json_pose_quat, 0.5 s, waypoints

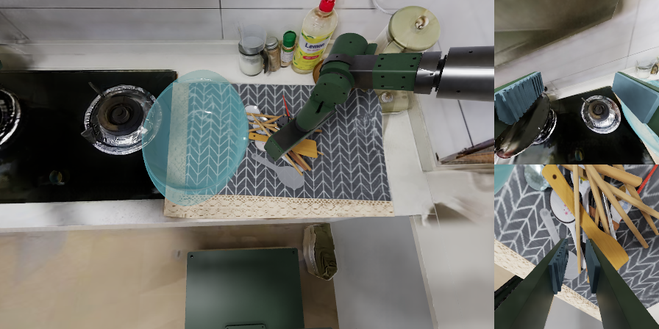R 455 -111 84, 7 6 -100, 60 -80 0, 21. L 458 377 419, 93 2 -36, -10 -95 -31, 86. Camera 226 19 682, 29 -4 -96, -3 -100 3
{"right": {"position": [0.455, -0.111, 0.084], "rotation": [0.015, -0.947, -0.318, -0.041], "gripper": 0.021}, "left": {"position": [0.458, 0.377, 0.419], "rotation": [0.100, -0.814, 0.129, -0.557], "gripper": 0.086}}

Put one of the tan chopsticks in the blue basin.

{"right": {"position": [0.458, -0.112, 0.042], "rotation": [0.034, -0.935, -0.339, -0.099], "gripper": 0.000}}
